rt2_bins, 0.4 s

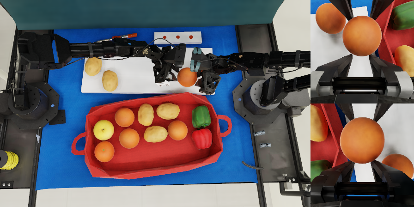R 72 -206 92, 9 44 -89, 98 -20 0, 34. L 90 -125 100, -13 -60 -79, -98 21 1, 35. Camera -300 -30 977, 30 -1 -95, -2 -100 0

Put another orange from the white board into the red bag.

0 128 128 124 128 128 128 118 128 128 118 128 130 128 117
